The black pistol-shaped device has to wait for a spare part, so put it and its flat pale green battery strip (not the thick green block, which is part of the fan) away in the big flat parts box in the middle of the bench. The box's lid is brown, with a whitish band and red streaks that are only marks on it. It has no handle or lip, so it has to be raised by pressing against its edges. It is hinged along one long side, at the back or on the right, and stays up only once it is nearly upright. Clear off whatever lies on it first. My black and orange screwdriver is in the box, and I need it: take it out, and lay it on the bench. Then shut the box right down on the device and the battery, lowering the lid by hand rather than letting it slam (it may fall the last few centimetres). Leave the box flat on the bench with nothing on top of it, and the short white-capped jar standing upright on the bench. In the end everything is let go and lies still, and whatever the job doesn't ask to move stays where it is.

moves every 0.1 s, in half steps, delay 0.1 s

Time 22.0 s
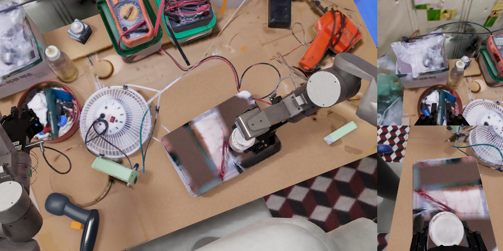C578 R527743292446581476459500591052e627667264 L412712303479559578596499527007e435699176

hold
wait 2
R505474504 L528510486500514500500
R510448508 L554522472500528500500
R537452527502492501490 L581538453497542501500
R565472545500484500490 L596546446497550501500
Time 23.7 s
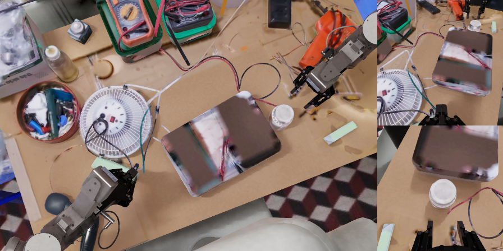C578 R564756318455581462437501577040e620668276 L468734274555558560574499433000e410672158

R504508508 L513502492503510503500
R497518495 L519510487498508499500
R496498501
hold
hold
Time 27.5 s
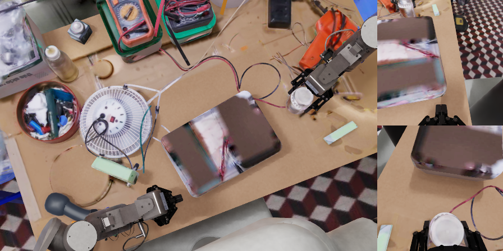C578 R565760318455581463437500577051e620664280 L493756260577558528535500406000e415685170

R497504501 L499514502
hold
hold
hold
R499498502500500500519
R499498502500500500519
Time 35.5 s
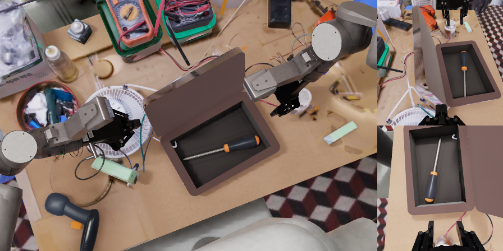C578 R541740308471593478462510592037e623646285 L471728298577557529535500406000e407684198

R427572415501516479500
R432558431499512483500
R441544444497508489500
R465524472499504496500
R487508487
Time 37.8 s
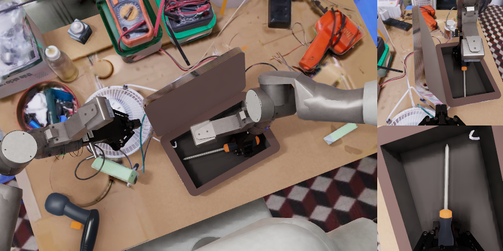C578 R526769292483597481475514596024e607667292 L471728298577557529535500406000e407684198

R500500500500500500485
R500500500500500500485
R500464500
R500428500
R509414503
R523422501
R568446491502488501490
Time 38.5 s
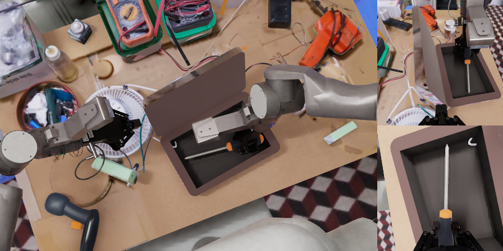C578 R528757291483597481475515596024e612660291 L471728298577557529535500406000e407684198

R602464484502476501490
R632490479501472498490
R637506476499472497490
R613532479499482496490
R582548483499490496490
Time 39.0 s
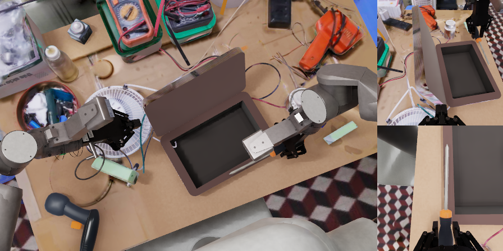C578 R553753287487597479455513588024e626645282 L471728298577557529535500406000e407684198

R542568489
R519582494
R504564493
R502542494
R501518498
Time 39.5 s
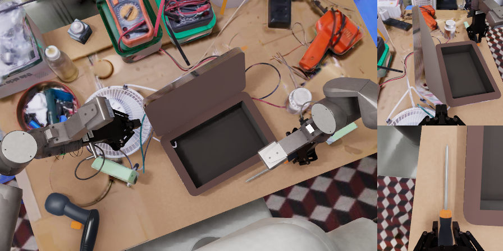C578 R561769285489597479452514587024e625648282 L471728298577557529535500406000e407684198

R501506498
hold
hold
hold
R500498500499500502515 L480508478499510515540
R500496500500500500515 L460514457497520527540
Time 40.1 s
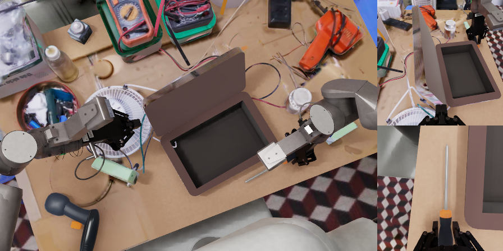C578 R561770285489597478452514587024e624649283 L471729298576558528534500406004e407683197

R502496501500500500512 L439520437497530539540
R498494499 L427524427497536546533
R505468504 L424522424497538547520e450426498
R510442508 L424522424497538547510e454424497
R545448530510500495500 L419524420496538549500
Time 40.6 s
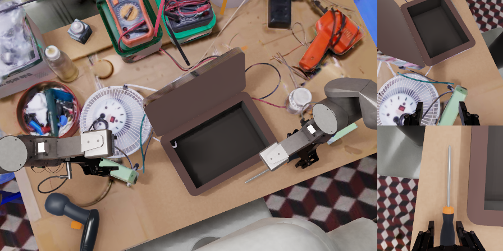C578 R562766285489597477452515586036e626646281 L455735281555583507505505400059e398671196

R578464543518498491500 L424524420495538547500
R611490554523496489500 L427524421495538547500
R625508561525496487500 L429524422495538547500e479448487
R618516550521498488500 L436530428496538545500e480446497
R599514539516500491500 L440534434496538545500
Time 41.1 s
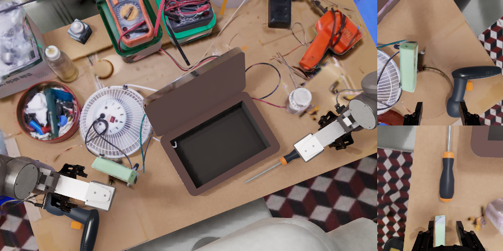C578 R584762297497600495449503586036e632635273 L435742261515599492471496404060e392659193

R553508518508500494500 L458544450497524528500
R522502505 L473554461497512514500
L484566480
L494576485e503510522
L501550492e501504522
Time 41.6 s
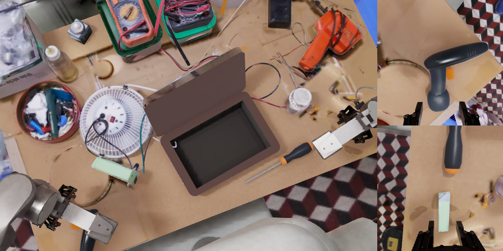C578 R594763301500600500449500586036e633632271 L427754253495599490458489410060e391656193

L496518494
hold
hold
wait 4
R498528499 L498524499500498500500
R498556499 L498548499
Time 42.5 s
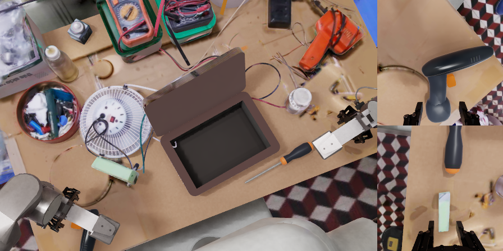C578 R594764301500600500449500586036e632633272 L426759252495599490458488410060e391657196

R500554494 L499554496
R502536494 L500548494
R501518496 L502534494
R501508498 L502526494e501500515
L503514497e499494515
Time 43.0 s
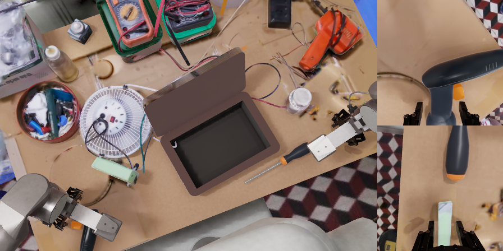C578 R593772301500600500449500586036e630638275 L426770252495599489459488410060e393660199

L498504499
hold
hold
hold
R501500498500500500470
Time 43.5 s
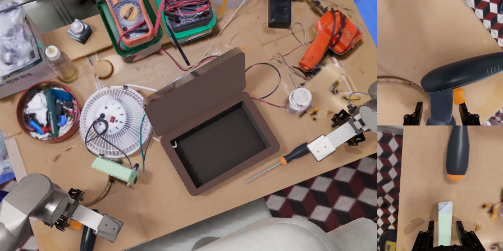C578 R593773301500600500449500586036e630639276 L426771252495599489459488410060e393660200

R500500500500500500471
R500500500500500500480
R500500500500500500488
R500500500500500500487
R500500500500500500487
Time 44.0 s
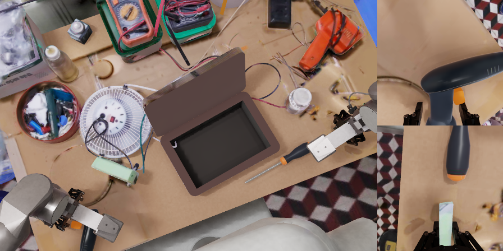C578 R593773301500600500449500586021e631638275 L426771252495599489459488410060e393660200

R500464500
R500426500
R485414506
R470422503
R426444494502488501490
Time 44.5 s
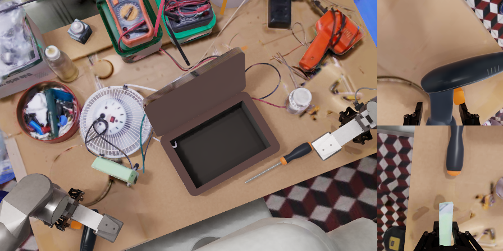C578 R592760300501600499449501586021e632632271 L426771252495599489459488410060e393660200

R391460487502476501490
R357476480501472504490
R351488478501472504490
R349494479501472504490
R348494477499472504490
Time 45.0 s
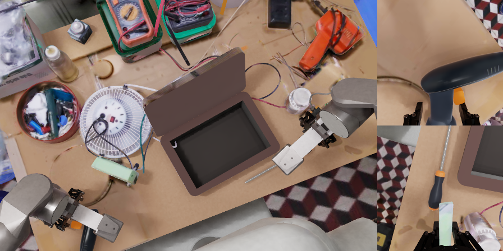C578 R569754296502600500436501577021e630639277 L426771252495599489459488410060e393660200

R348492477499472504490
R347492478501472504490e408598562
R351500480501472504490e392590559
R353508472499472504490
R388526482501478503490
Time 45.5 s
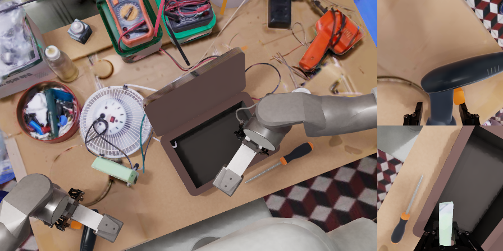C578 R533753290501600500420501560021e609662293 L426771252495599489459488410060e393660200

R417542489501486503490
R462568494e444520515
R487582496e461516508
R505564504
R501540503
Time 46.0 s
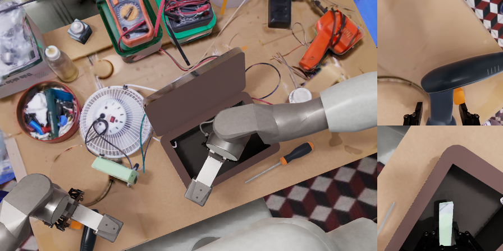C578 R516766287499600500414500550020e591671299 L426771252495599489459488410060e393660200

R499518497
R501506498
hold
hold
R500500500500500500514 L500500500500498500465
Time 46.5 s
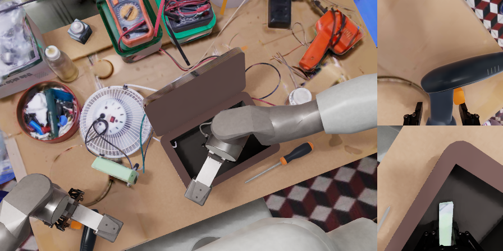C578 R516770287500600500414500551021e590673298 L426771252495599489459488410060e393660200

R500500500500500500508 L500500500500498500465
R500500500500500500505 L500500500500500500475
L498500499500500500486
L500500500500500500486
L500500500500500500486
R500498500
hold
R498496499 L500460500
R500494500 L500422500
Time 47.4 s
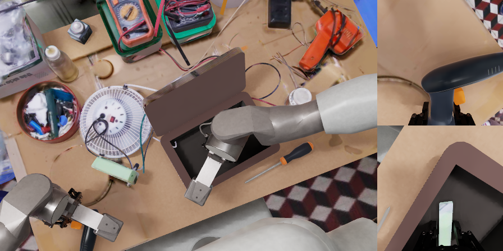C578 R516770287500600500414500551028e590672299 L426770251495599488459487410039e392659200

R500456500 L499384508
R499420502e508452528 L499366510
R497392516e512434534 L511384516e486446491
R503382528 L524412523503498499490e491458514
R512384559492510512500 L549444529491480497490
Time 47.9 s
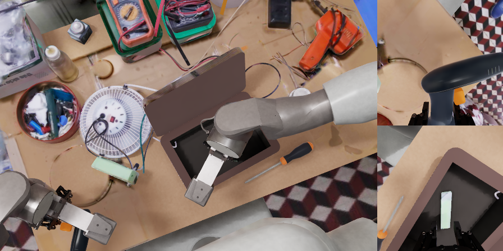C578 R517755287501600498414502550028e593664302 L428744252496599488460487409039e390649197

R518390584480520523500 L571464541480464496490
R532400614479526525500e597422469 L592482554476458496490e525478645
R536408620477526524500e575430470 L596492560475456498490
R539410623478526522500 L606496563482454503490
R539410623480526523500 L614498561488452504490e557516608
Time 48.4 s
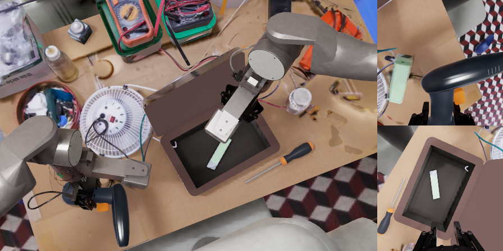C578 R523730306481596478422499563028e610649298 L449738262507595470494470405039e395646223

R538412620477526524500 L622498558494452506490e564516599
R539416618475526523500 L613498559496452511490
R532446599480522521500 L619498559496452511490
R524476580484518516500 L626498557495452509490
R515528543491508508500 L613498561508452515490
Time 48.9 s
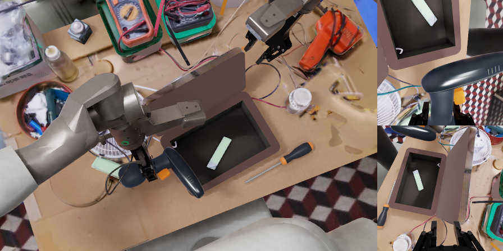C578 R531712331457583465436499577028e614644296 L479738275516593468535465413039e411649245

R509564528 L611500571520442523490e606428586
R503584505 L625504575526432530490e626430584
R503590497 L635510577529424533490e649438584
R504556495 L615532566524430535490e647468572
R503522497e491492508 L591552556520436536490e637500558
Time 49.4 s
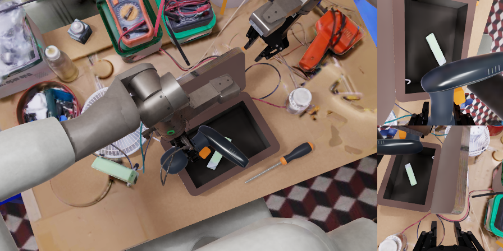C578 R532727336455582465438499578028e609645299 L500738285521596482557473422039e425642258

Re496482507 L554578535512452534490e609538539
L527596515507470523490e577566517
R499496504 L510564495499492508490
L502522494
hold
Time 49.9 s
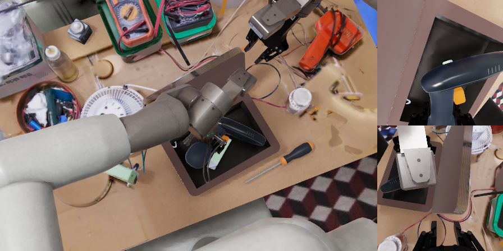C578 R532728336455582464438500578028e608644300 L508753291509599493577488438039e441648263

L504500499
L503500499
hold
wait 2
L503522499
L500546500
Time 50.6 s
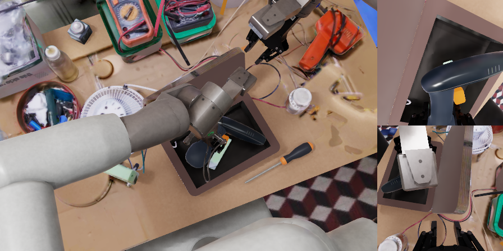C578 R532728336455582464438500578028e608644300 L509753292509599493577488438039e442648263

L499562497
L497566497
L499552496e509548486
L499538497e504542487
L503518497
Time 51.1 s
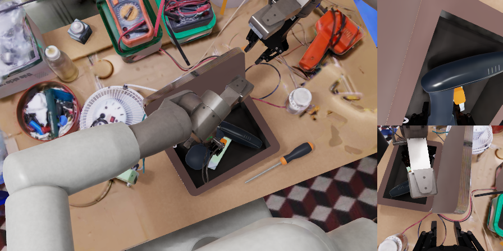C578 R532728336455582464438500578028e608644300 L509766292509599493577489437039e445658262

L501506498
hold
hold
hold
L499498502500498500514
L500498500500498500512
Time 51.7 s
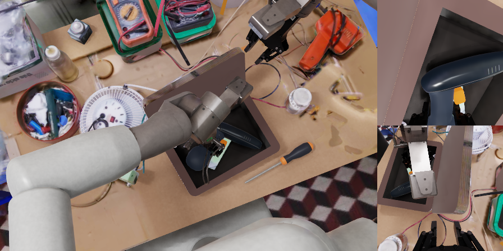C578 R532728336455582464438500578028e608644300 L509768291509599492577488437040e445660261

L500496500500500500510
L500496500
L499462502
L497428501
L498394506
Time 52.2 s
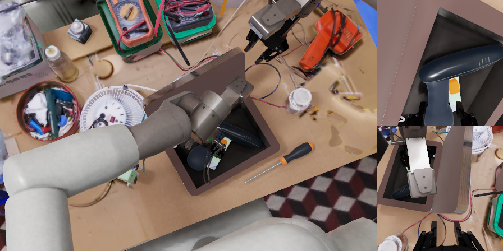C578 R532728336455582464438500578028e608644300 L509763291510599492578487438050e443658261

L496378505
L482388504508506496500e443440494
L463408503513510492500e423450478
L438420490522516480500
L425420485529524470500
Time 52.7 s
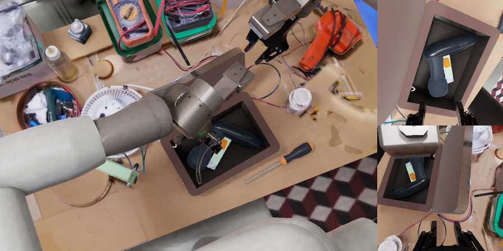C578 R532728336455582464438500578028e608644300 L504738291514599497573488433050e429644258

L413424484530524466500
L414428486530524466500e366456365
L413428507531524464500e397436366
L407428526532524468500
L412440542531522470500
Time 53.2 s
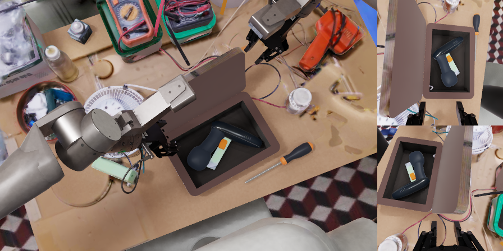C578 R532728336455582464438500578028e608644300 L485718291546587518551490414050e397637230

L421448547532522468500
L435480544522514478500
L447506533513506487500
L476550515504504493500
L485582508
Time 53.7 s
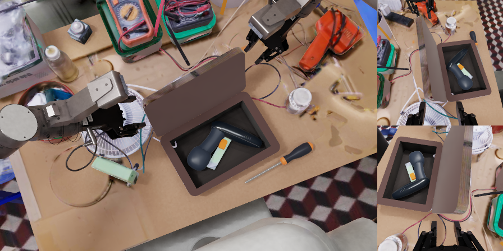C578 R532728336455582464438500578028e608644300 L471711301566571525535501406050e391635216

L494594498e508550515
L499588497e508550513
L501552498
L503520499
hold
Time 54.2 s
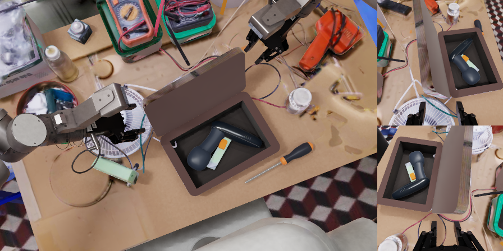C578 R532728336455582464438500578028e608644300 L470728301566571525535500406050e392644219

hold
hold
hold
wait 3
R500500500501500498472 L500500500500498500460
R500500500501500498472 L502502501499498502460
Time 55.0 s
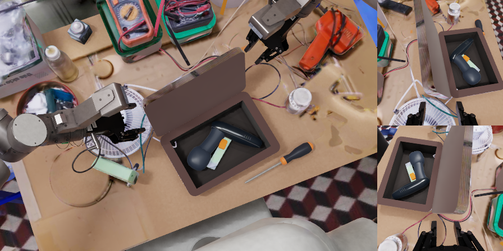C578 R532728336455582464438500578022e608644300 L470728301566570525536500407044e392644219

R499500497500500500483 L503502497499500502462
R497500497 L504500499500500500481
R494500494 L509500503
R490500492e494486506 L513500506
R486502491e493484508 L516500509
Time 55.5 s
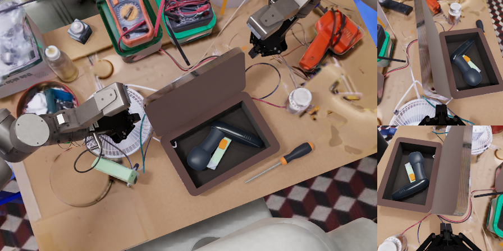C578 R531728335455582464438500578000e608644301 L471728301566571525536500407000e393644219

R484500491 L515500511
R482498492 L515498513
R484498491 L515498513
R491498491 L512498508
R492496487 L514494503
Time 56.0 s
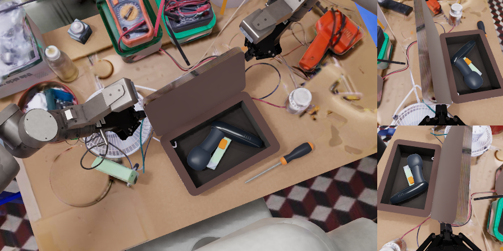C578 R529729334456583465439500579000e608642301 L473729303565571525536500407000e394644222

R498492474 L521490488
R504490463 L529486476
R512488451e528482480 L536484461
R517488442e534482473 L541484453
R523494432 L549490441
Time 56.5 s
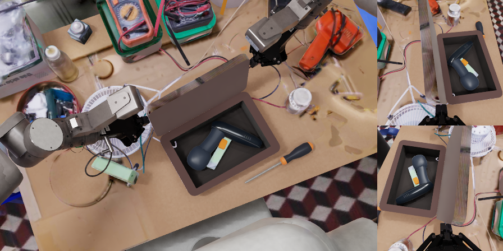C578 R532727329456583466439500579000e613640298 L476728298564572526538500407000e393644219

R525500426 L551494435
R529510421 L556504426
R530516417 L559514423e497528472
R530528417 L559526423499504496500e501536477
R529536421 L556532426
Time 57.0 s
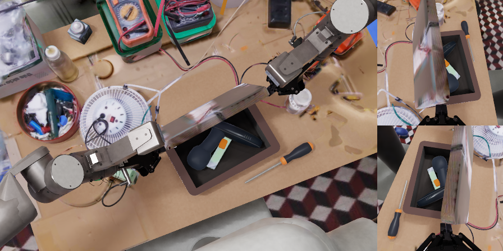C578 R541730313456583466439500579000e623638287 L485731283564572526537501407000e391647213

R522546427 L552540433
R521552431 L548548438
R516554440 L542552449
R511554447 L538552456
R506552458 L532550466
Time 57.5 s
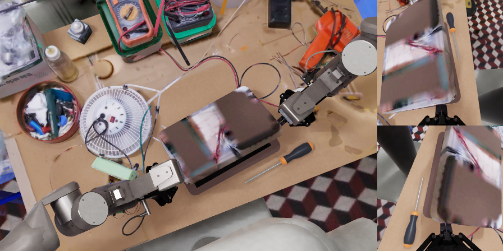C578 R549744299456583466439500579000e627639282 L493745269564572526537501407000e393655211

R503550465 L528546473
R499542472 L523538482
R495534477 L521530488e513532500
R502518488 L508514488e504518489
R508502496 L498498487
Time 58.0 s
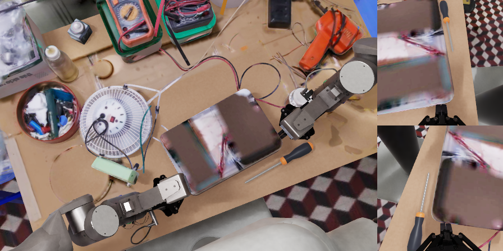C578 R551755295456583466439500579000e625641284 L496756265565572526537500407000e395662212

R519498506 L484494486
R529500514 L470498484
R523502512 L478500490
R509500505 L492498499
hold
